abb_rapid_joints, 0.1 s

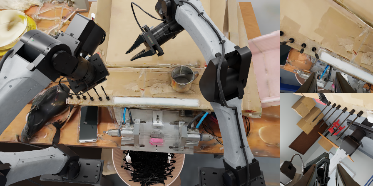R joints 27 138 142 -96 -68 40, 331 74 290, -43 82 -38, -48 -56 -68, 23. L joints -30 69 78 -77 -8 -60, 228 165 294, 39 -7 -92, 47 -85 26, 23. Camera -81 -4 778, 48 7 -87, 7 -100 -4
T_ROB_R: MoveAbsJ [26.5,137.8,141.6,-96.2,-68.1,40.5], vmax, fine, tool0;
T_ROB_R: g_MoveTo 23.5;
T_ROB_L: MoveAbsJ [-30.3,69.3,78.1,-76.9,-8.0,-59.8], vmax, fine, tool0;
T_ROB_L: g_MoveTo 22.6;

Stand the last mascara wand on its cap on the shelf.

T_ROB_R: g_MoveTo 24.2;
T_ROB_L: MoveAbsJ [-30.9,66.6,81.7,-77.5,-8.3,-60.3], vmax, fine, tool0;
T_ROB_L: g_MoveTo 23.3;
